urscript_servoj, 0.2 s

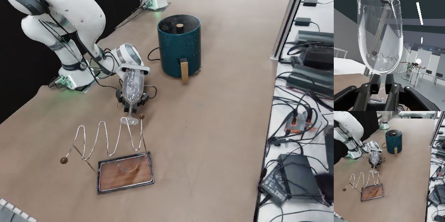R joints -44 37 44 -147 -133 63 144, 510 -226 185, 47 -87 17, -87 -41 29, 10. Camera 888 -607 724, -34 57 -75, 91 41 -10
servoj([-0.7651, 0.6512, 0.7626, -2.5629, -2.3198, 1.1060, 2.5065])
rq_move(215)

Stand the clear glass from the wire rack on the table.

servoj([-0.7885, 0.6364, 0.8193, -2.5578, -2.3199, 1.2021, 2.5067])
rq_move(255)
